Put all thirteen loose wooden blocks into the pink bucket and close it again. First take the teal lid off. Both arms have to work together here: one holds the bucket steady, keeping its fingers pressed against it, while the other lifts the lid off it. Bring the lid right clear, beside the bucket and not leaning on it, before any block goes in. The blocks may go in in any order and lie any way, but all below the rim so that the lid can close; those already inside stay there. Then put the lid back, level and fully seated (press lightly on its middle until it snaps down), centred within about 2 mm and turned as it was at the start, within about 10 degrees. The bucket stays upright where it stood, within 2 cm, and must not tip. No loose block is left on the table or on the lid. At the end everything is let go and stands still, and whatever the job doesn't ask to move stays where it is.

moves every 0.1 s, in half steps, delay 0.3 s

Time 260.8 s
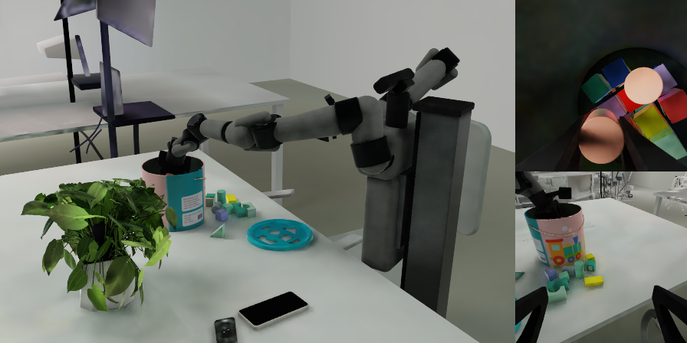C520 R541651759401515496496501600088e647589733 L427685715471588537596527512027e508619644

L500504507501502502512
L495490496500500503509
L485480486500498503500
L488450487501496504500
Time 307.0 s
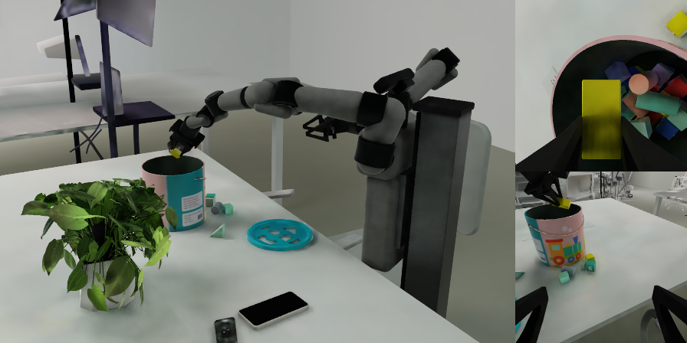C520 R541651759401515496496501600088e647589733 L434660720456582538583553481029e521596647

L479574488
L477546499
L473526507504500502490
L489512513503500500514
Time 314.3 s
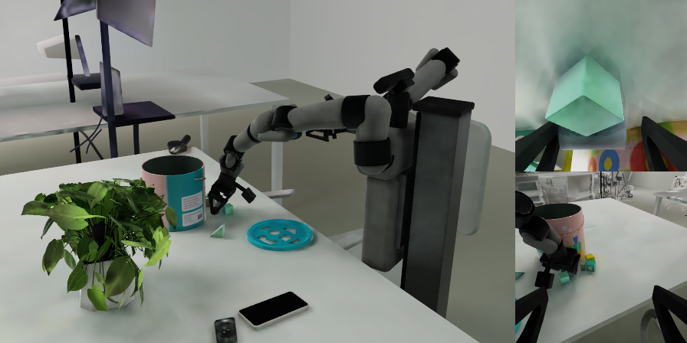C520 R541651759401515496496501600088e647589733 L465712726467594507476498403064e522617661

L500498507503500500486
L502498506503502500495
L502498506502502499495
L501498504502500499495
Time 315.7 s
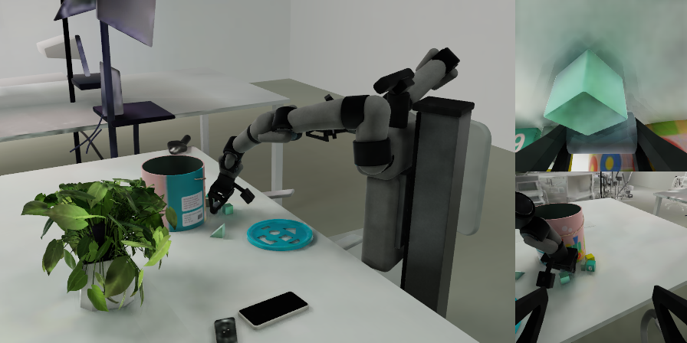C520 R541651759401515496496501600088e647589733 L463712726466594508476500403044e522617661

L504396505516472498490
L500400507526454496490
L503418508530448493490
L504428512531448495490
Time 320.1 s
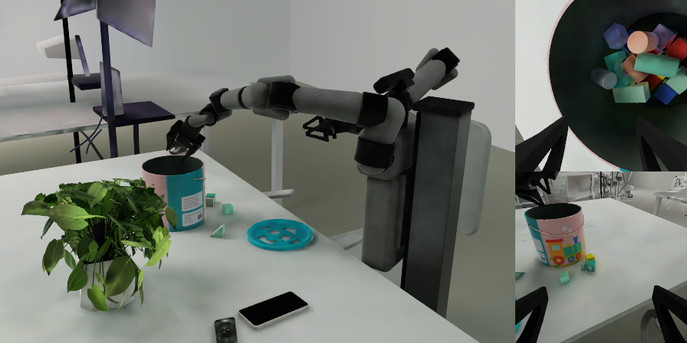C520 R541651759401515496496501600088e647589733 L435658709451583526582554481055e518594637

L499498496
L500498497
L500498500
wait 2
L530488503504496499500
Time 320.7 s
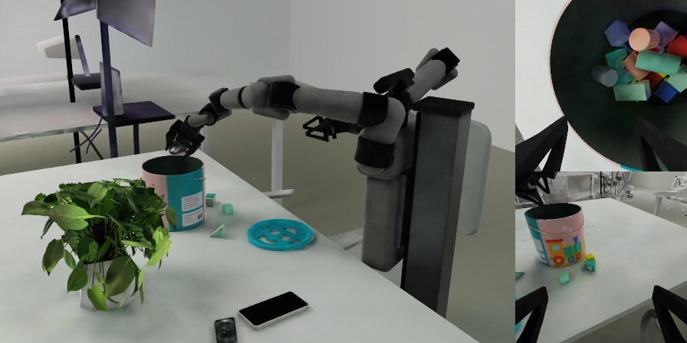C520 R541651759401515496496501600088e647589733 L434657708451583525582554482055e518593636

L559478506509494496500
L593486516517490483500
L608500515523484471500
L616526517521480465507
L613540516520478463507
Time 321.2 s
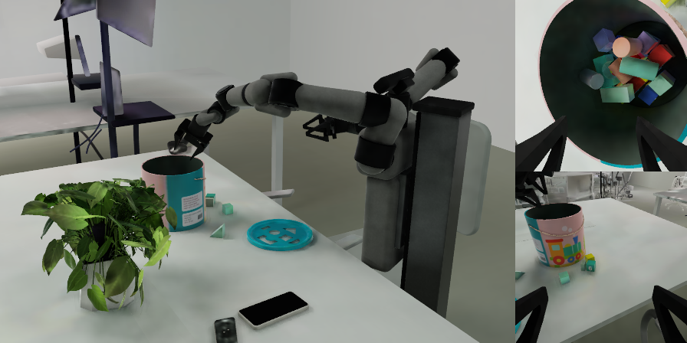C520 R541651759401515496496501600088e647589733 L444656709454585527585551487055e519591633

L604574523515476459500
L593606526508474457500
L566624529502476462500
L546628533499478468500
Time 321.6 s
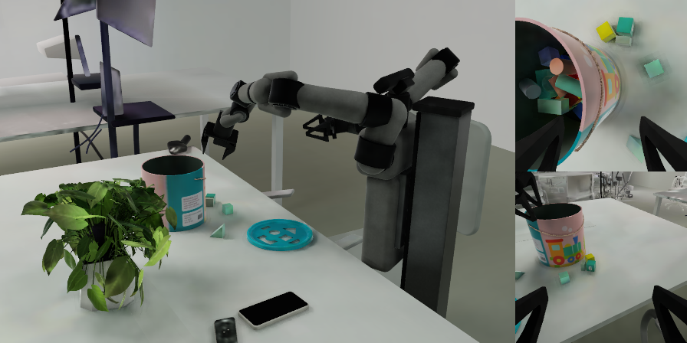C520 R541651759401515496496501600088e647589733 L467661714471589535596528507061e518591628

L515612531500482480500
L503598528501488487500
L494570526501492494500
L490550524
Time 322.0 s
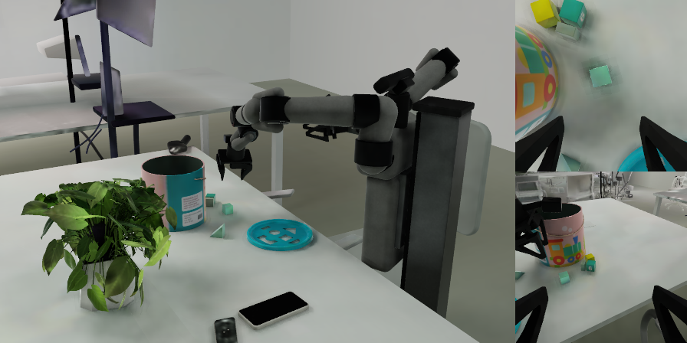C520 R541651759401515496496501600088e647589733 L479681718487593533597506523061e512601633

L493524518
L497510510
L499502508
L498500507
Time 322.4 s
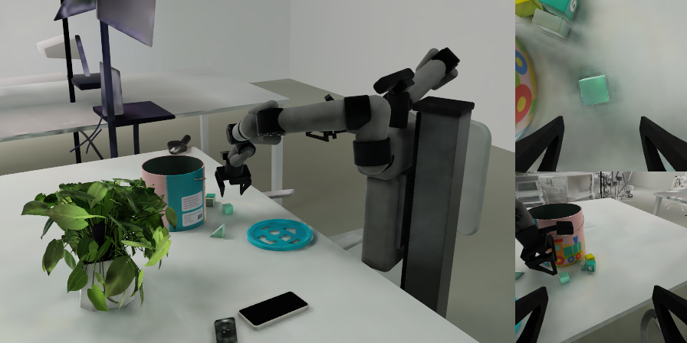C520 R541651759401515496496501600088e647589733 L478697722490594532596501529061e510611640

L498500507
L499502506
L500502503
hold
hold
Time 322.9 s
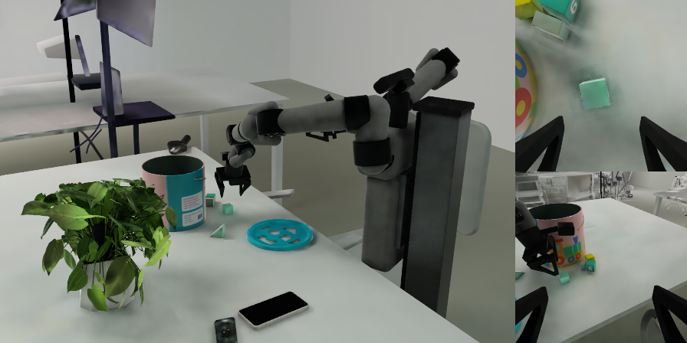C520 R541651759401515496496501600088e647589733 L478698722490594532596501529061e510612641

hold
L495522504500498497500
L491544509
L494562512
L500562517
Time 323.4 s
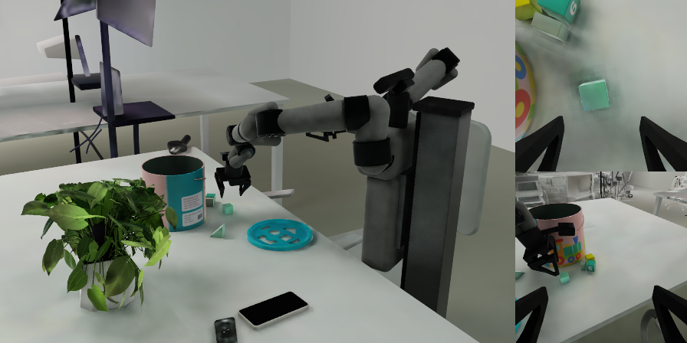C520 R541651759401515496496501600088e647589733 L477698723489594533596501529061e510613642

L499544516
L495528511500500500500
L496512505
L501506504
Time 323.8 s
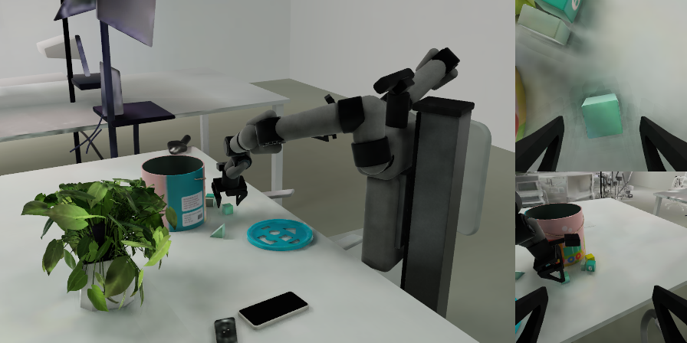C520 R541651759401515496496501600088e647589733 L475708724489594532595501530061e510619645

L502502503500500500460
L501502502500500500460
L501502502500500500474
L501502502500500500494
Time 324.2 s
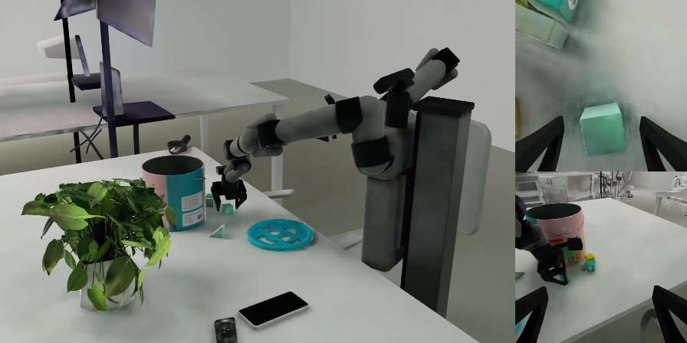C520 R541651759401515496496501600088e647589733 L474711726489594532595501530061e511622648

L500500500500500500494
L500500500500500500494
L500500500500500500504
L496468495501498502490
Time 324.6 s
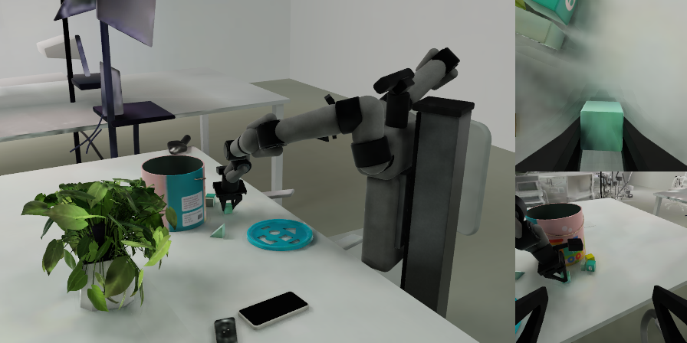C520 R541651759401515496496501600088e647589733 L475712726489594532595501530028e511621648

L494434492
L500386497
L508356507504500502490
L494344509501502502490
L471348501
L445356496500510517490
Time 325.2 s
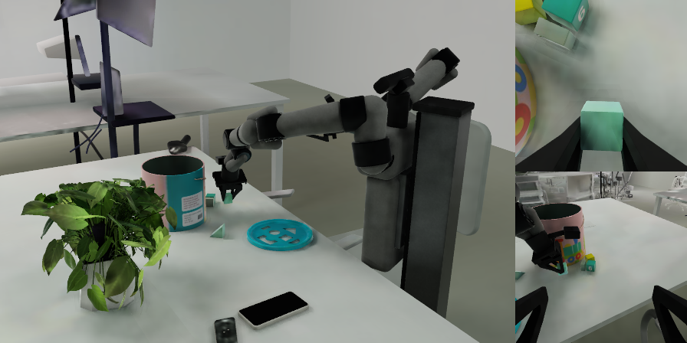C520 R541651759401515496496501600088e647589733 L475698726490594533595499531028e511614645

L435364493502520533490
L413398486506528542490
L395424485510532547490
L385486478507534547490
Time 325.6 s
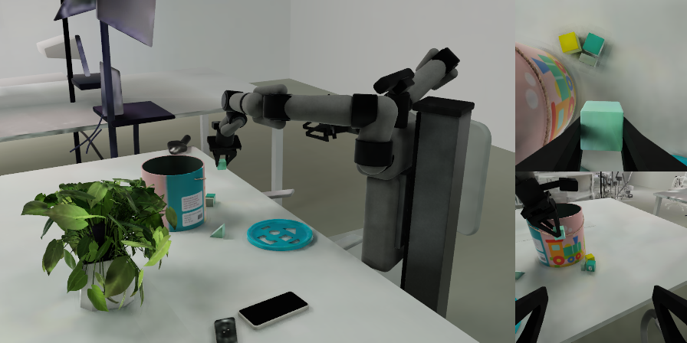C520 R541651759401515496496501600088e647589733 L468669726484593534596507526028e515601643

L381522480509536546490
L391566486508528531490
L394594481505518521490
L419600480501508509490
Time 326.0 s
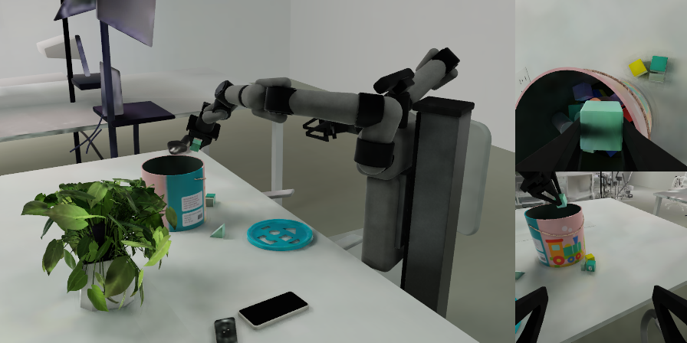C520 R541651759401515496496501600088e647589733 L446656726463580548591540504028e515597637

L450594492
L474570504
L480550503
L484538502
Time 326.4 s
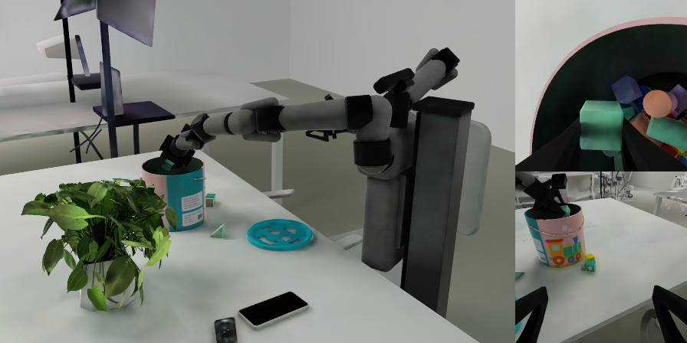C520 R541651759401515496496501600088e647589733 L427670721457572554584553496028e510609638

L486532501
L490526503500500500490
L488522501
L493514500500500500514
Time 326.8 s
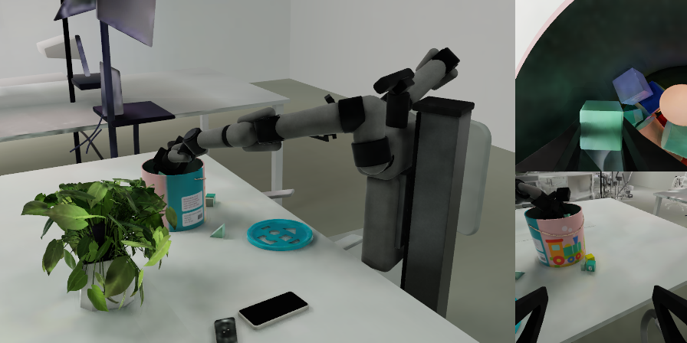C520 R541651759401515496496501600088e647589733 L420681721458572555585553495028e510618646

L501508502499500498512
L496492495498500501509
L485480483500498503500
L497460482500496503500
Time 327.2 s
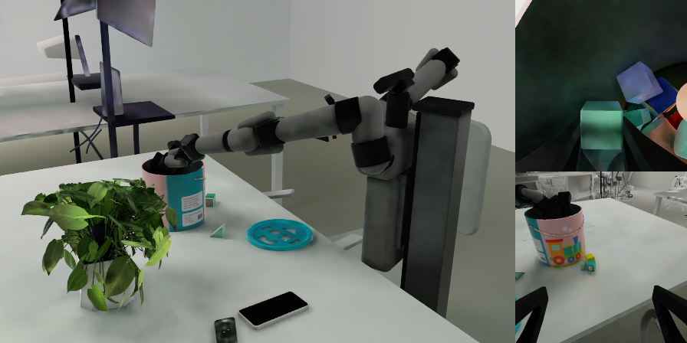C520 R541651759401515496496501600088e647589733 L418684721457571555584554496034e511621649

L513440483
L532408494
L541386495504496505500
L559390486504496505515
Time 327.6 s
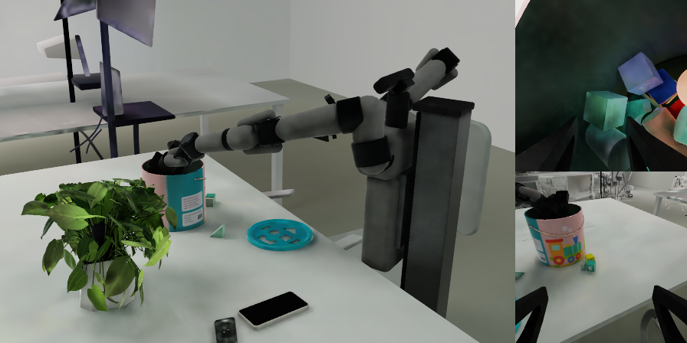C520 R541651759401515496496501600088e647589733 L417683718457572554585553497039e510619647

L575406477500498503515
L576440479498500501509
L567458483500500500500
L537482486
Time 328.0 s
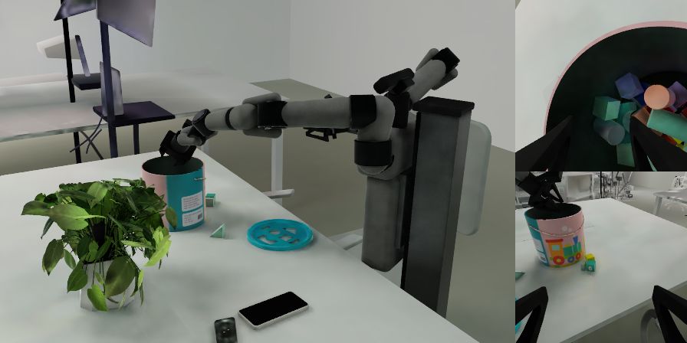C520 R541651759401515496496501600088e647589733 L428666719456571555584554498045e511605635

L509494489
L496498491
L497498492
L498498497
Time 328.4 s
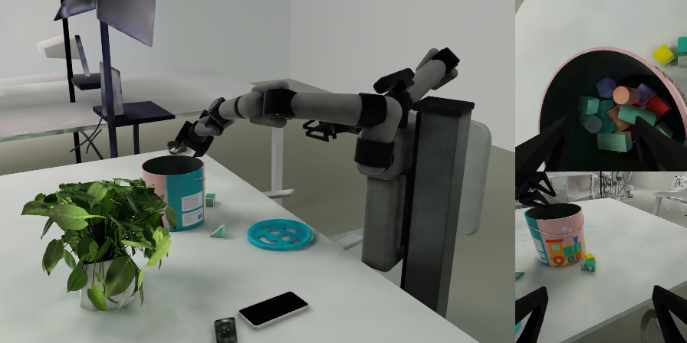C520 R541651759401515496496501600088e647589733 L442658717458571556585553496053e515596626

hold
hold
hold
L512492472497504502500
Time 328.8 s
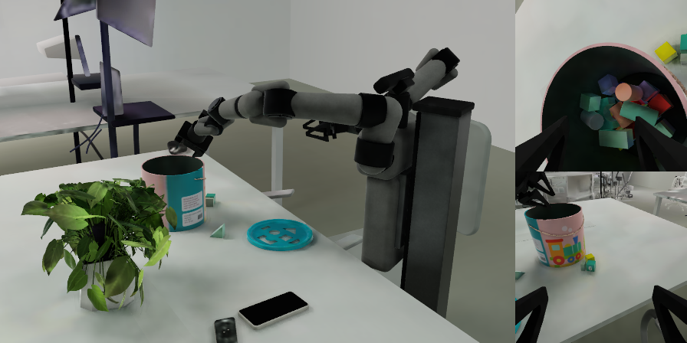C520 R541651759401515496496501600088e647589733 L442657716457571555585553497053e515595625

L523484446492510503500
L535486432487530502500
L549492435481548501500
L548512437477554499500
L542524445479552498500
L539530455479554498510
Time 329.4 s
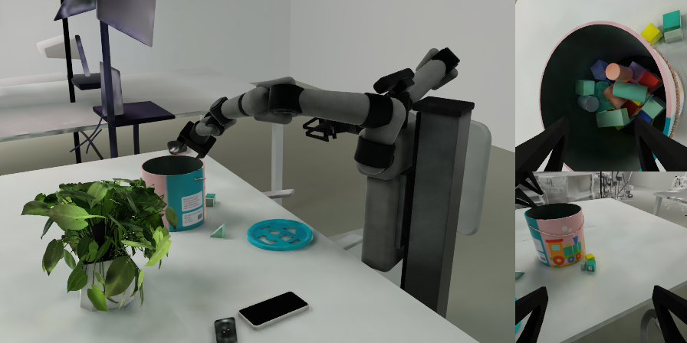C520 R541651759401515496496501600088e647589733 L447656706463575555582554481053e518591616

L538534457477556499510
L536536464477558499506
L535546462476558498500
L534556468476558498500
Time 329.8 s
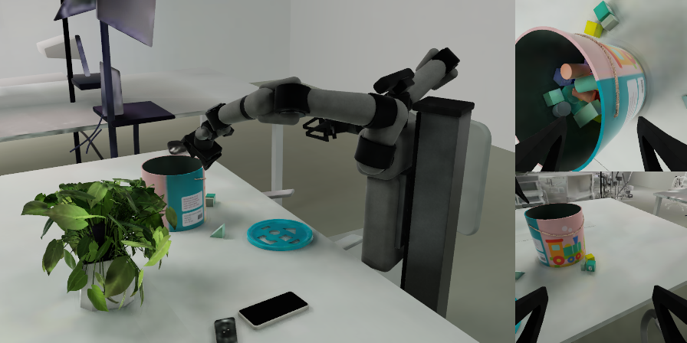C520 R541651759401515496496501600088e647589733 L456660697483582554569549447057e521589609

L532556476477560499500
L530560480477560499500
L524566475476558500500
L517578473476556500500
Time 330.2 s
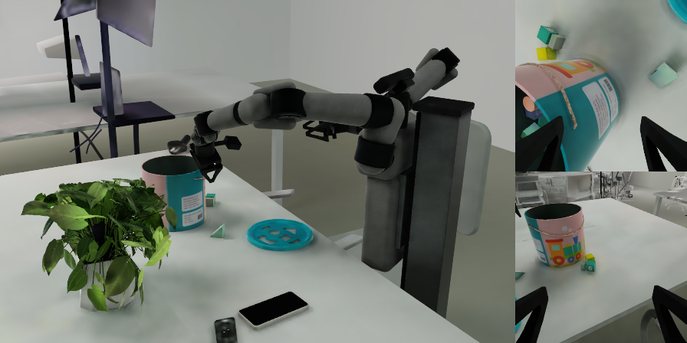C520 R541651759401515496496501600088e647589733 L463668689505591542536537414062e518593610

L518586474477558499500
L519588481482548499500
L519588486483538497500
L518570497490522497500
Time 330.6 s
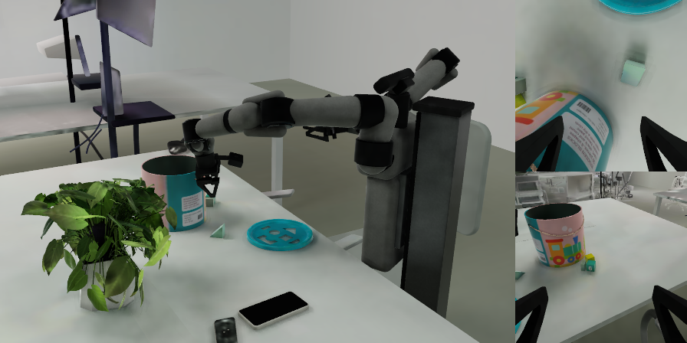C520 R541651759401515496496501600088e647589733 L467680684517596523497524403062e512601618

L516556505496510498500e488532504
L508530504e492518493
L506514498
L500506493
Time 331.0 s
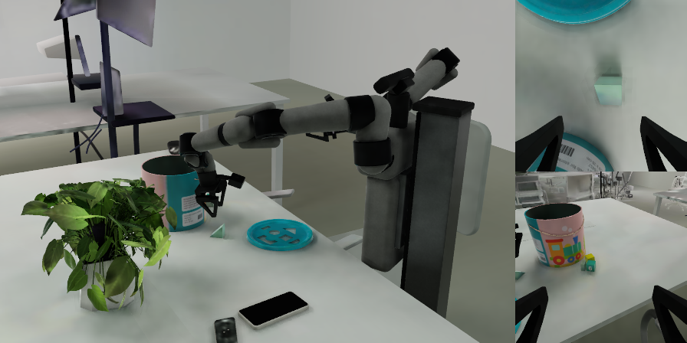C520 R541651759401515496496501600088e647589733 L469695681520597509475514404062e509609626

L501506494
L501506494
L501506494
L502504496
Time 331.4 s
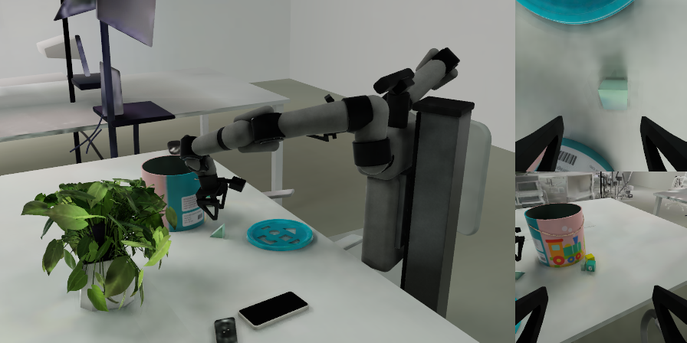C520 R541651759401515496496501600088e647589733 L470697682521597510475515404062e508611626

hold
hold
hold
L500524490500498500496
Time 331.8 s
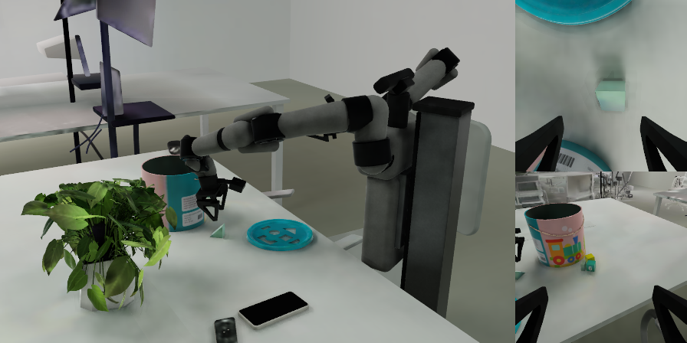C520 R541651759401515496496501600088e647589733 L470697682521597509475515404062e508612625

L497544480500494500500
L506560491
L514564505
L515550511
L513534511
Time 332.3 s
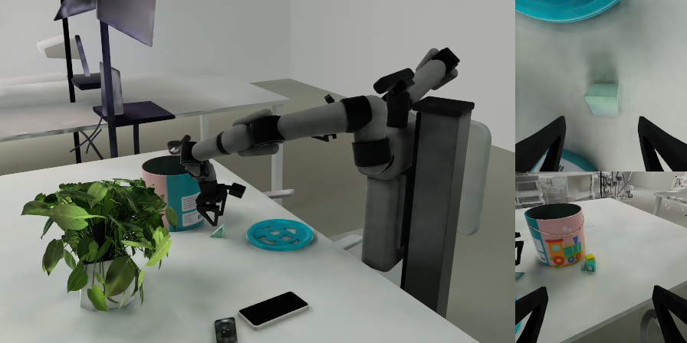C520 R541651759401515496496501600088e647589733 L469702680520598509476514404059e507614625

L503516508
L502510506
L499504506501498502465
L499500506501498502465
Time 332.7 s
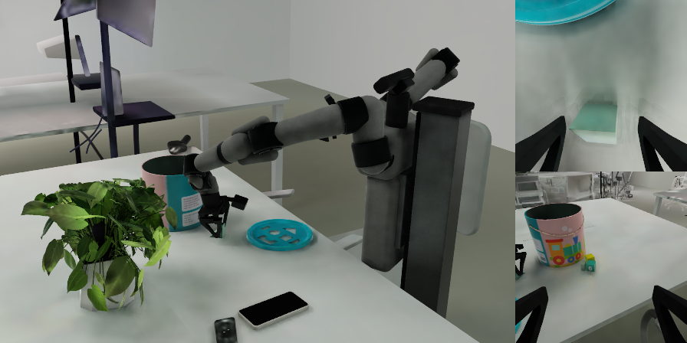C520 R541651759401515496496501600088e647589733 L472711680521597508476513404059e506618625

L498498504503500500479
L501500504502500499494
L500500503502500499494
L502500503502500499494
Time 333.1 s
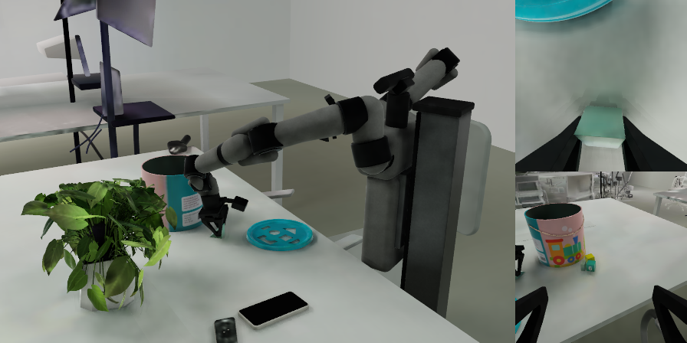C520 R541651759401515496496501600088e647589733 L471712680520598509477513404030e506618625

L502500503500500500504
hold
hold
L496470498500500500490
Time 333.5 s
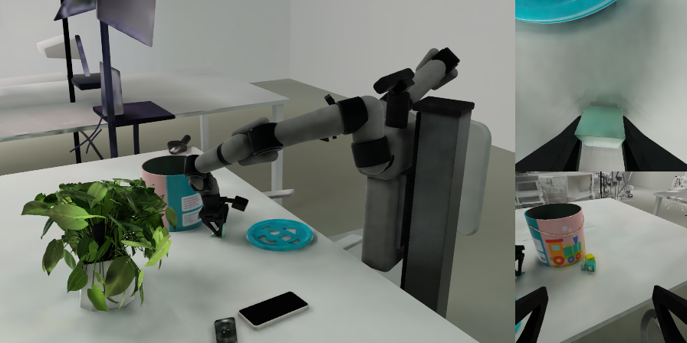C520 R541651759401515496496501600088e647589733 L472712681520597509477514404030e506618626

L493440498
L476394498501498504490
L465366496500496507490
L462360503509480516490
L460366509519466523490
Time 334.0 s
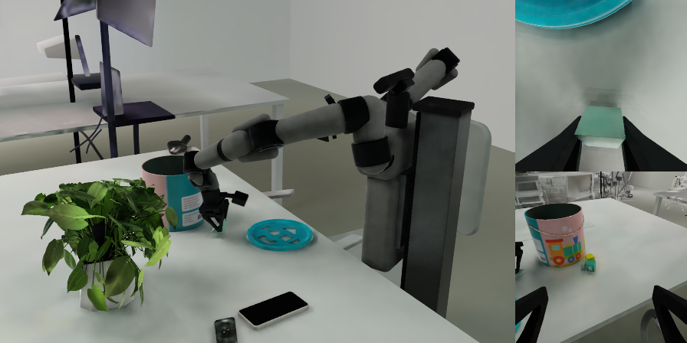C520 R541651759401515496496501600088e647589733 L471705681522597509477514404030e507614624

L464380509520454525490
L467388519524448522490
L474402532523446518490
L471410538522444514490
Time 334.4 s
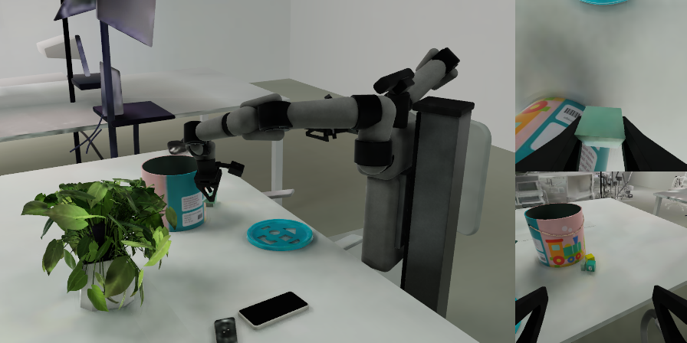C520 R541651759401515496496501600088e647589733 L465681682509598519493520402030e513600617

L461430545519442506490
L455448550517440500490
L448472558515440494490
L445480567514444492490
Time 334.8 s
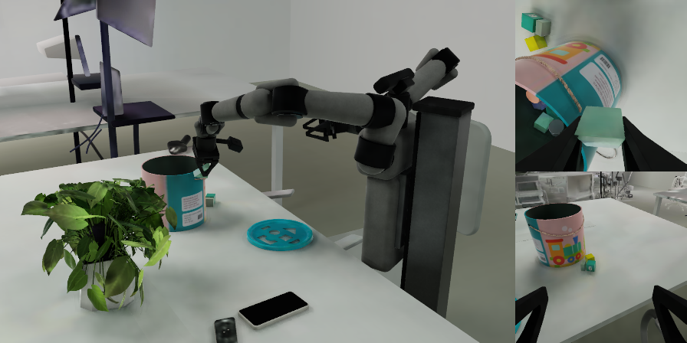C520 R541651759401515496496501600088e647589733 L458663689487594533528535411030e520590610

L435518567512448489490
L433556568511450485490
L440590564505472486490
L448602560501492494490
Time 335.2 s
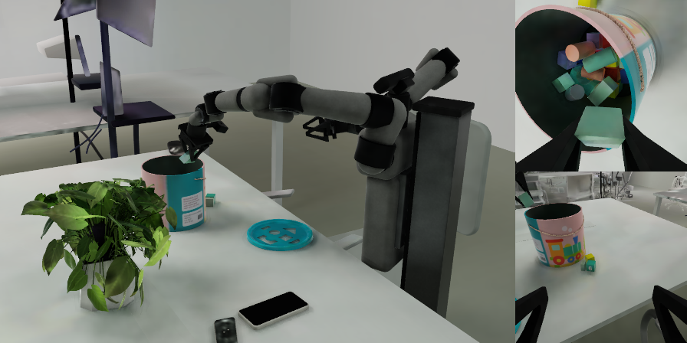C520 R541651759401515496496501600088e647589733 L446656701475590535563543435030e518591619

L457594543
L468586531
L477562516
L485546506499498498490e496538528
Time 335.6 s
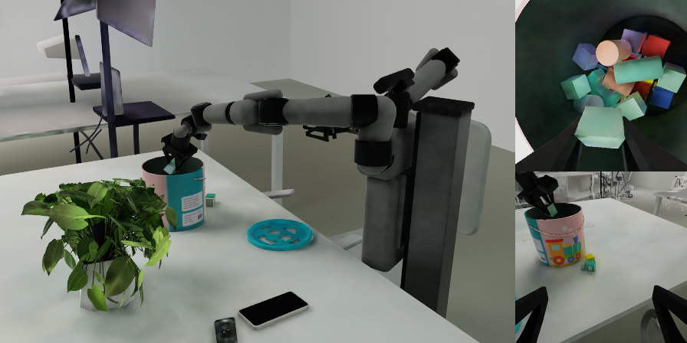C520 R541651759401515496496501600088e647589733 L432671712473590534576542450030e512604637

L494524502499498498514e496520508
L499510498499498498512
L489494485498496501509
L482480479
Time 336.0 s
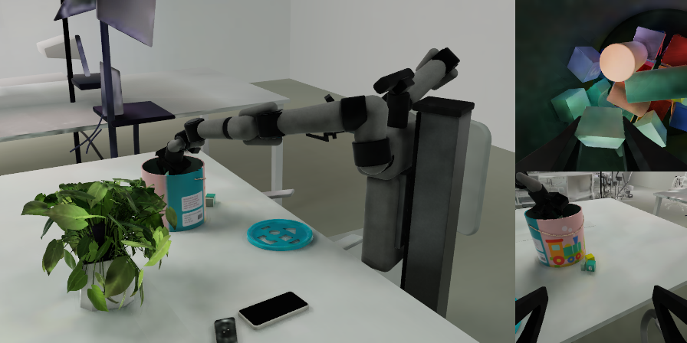C520 R541651759401515496496501600088e647589733 L427682716473590534576542450031e511614646

L492456476
L502434472500496503500
L514406485501496502513
L523394501501498502513
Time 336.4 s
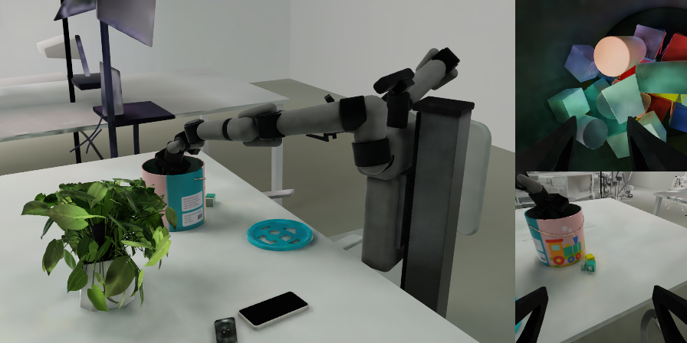C520 R541651759401515496496501600088e647589733 L426682714473590534576541451040e511614645

L524406510500500500508
L525426514
L514462505
L507488500
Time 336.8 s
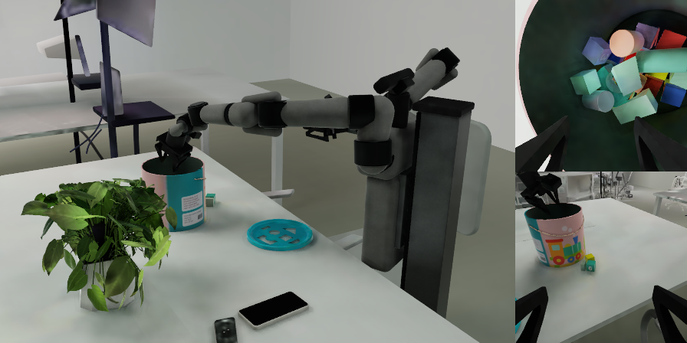C520 R541651759401515496496501600088e647589733 L429665712471590533577542452052e512605639

L501498494
L501500494
L502500496
L502500496
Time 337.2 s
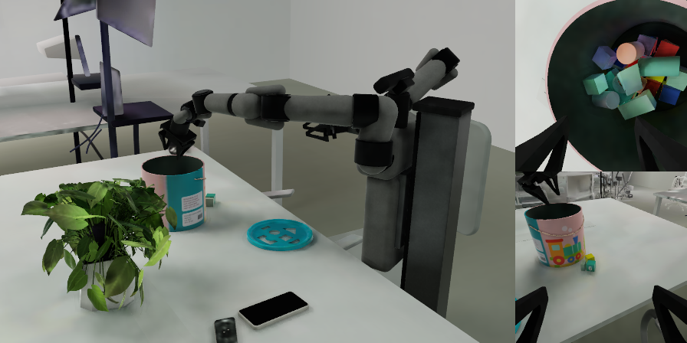C520 R541651759401515496496501600088e647589733 L432658714471590534577543452053e513601638

L502498496
hold
hold
hold
hold
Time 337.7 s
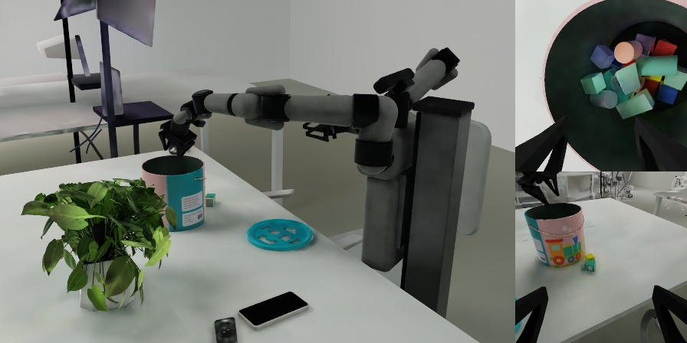C520 R541651759401515496496501600088e647589733 L432659714472590533577542452053e513601638

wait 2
L527490517501502502500
L554480537502502503500
L592482569506506505477
L618490590506510505477
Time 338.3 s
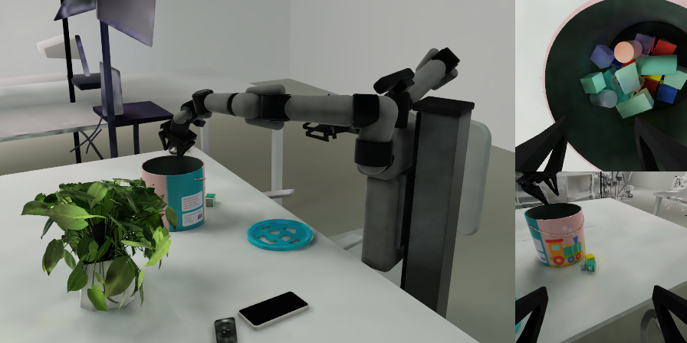C520 R541651759401515496496501600088e647589733 L433659714472590533577541452053e514600638

L618542587505512504488
L602580582505514504500
L578620567507512502500
L560640558507510502500
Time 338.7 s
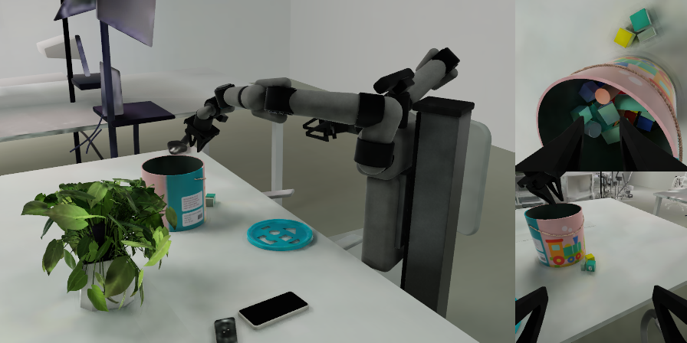C520 R541651759401515496496501600088e647589733 L449657724472589535576543451028e516596636

L530636545506508501500
L508622541506508501500
L480588534504504502500
L468568528
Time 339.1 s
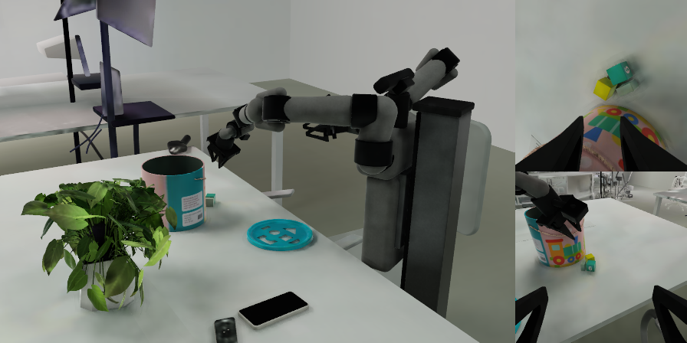C520 R541651759401515496496501600088e647589733 L467679740473586542569548446029e514605644

L483530525
L506510515
L508502507
L505502506
